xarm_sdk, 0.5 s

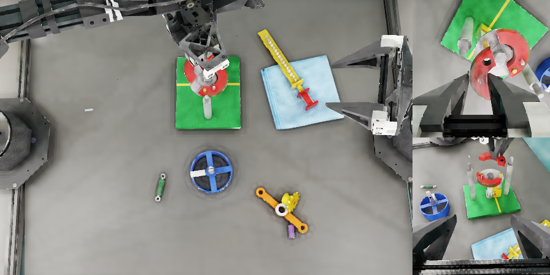R 48 -220 227, 17 92 -36, 98 -19 -1, 62. L 139 18 157, -2 -2 -100, -84 -53 2, 20. Camera -152 -14 805, 20 2 -98, -1 -100 -3
right.set_servo_cartesian([48.5, -219.7, 227.1, -179.2, -69.0, 78.5])
right.set_gripper_position(840)
left.set_servo_cartesian([139.3, 18.2, 156.9, 178.7, -0.4, -57.7])
left.set_gripper_position(272)

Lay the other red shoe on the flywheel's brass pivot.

left.set_servo_cartesian([140.1, 16.6, 154.1, 178.8, -0.3, -57.1])
left.set_gripper_position(0)
